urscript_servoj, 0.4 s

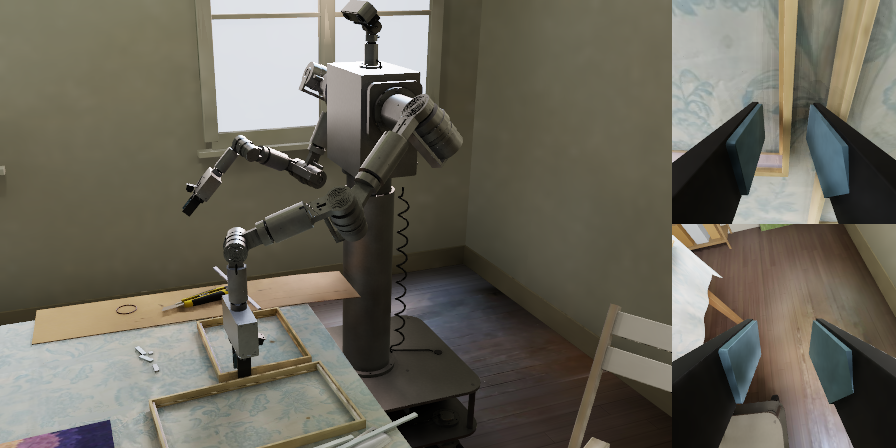R joints 115 -92 67 92 -9 -78 -148, 514 -365 129, 66 -1 -75, -13 -99 -10, 38. L joints -138 -70 150 -38 -56 67 164, 523 497 29, 0 -1 -100, -3 100 -1, 31. Torso joints 43. Base. Camera 775 1835 864, -32 -88 -34, -94 34 0
servoj([2.0105, -1.6093, 1.1750, 1.6098, -0.1583, -1.3694, -2.5751]) # right
rq_move(137) # right
servoj([-2.4013, -1.2130, 2.6119, -0.6704, -0.9701, 1.1714, 2.8621]) # left
rq_move(158) # left
set_torso([0.043])
set_base([0.000, 0.000, 0.0000])

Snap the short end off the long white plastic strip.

servoj([2.0850, -1.8366, 1.1678, 1.5565, -0.2438, -1.6537, -2.2679]) # right
rq_move(162) # right
servoj([-2.3590, -1.1582, 2.5511, -1.0347, -0.8632, 1.3800, 2.4254]) # left
rq_move(161) # left
set_base([0.000, 0.000, 0.0007])
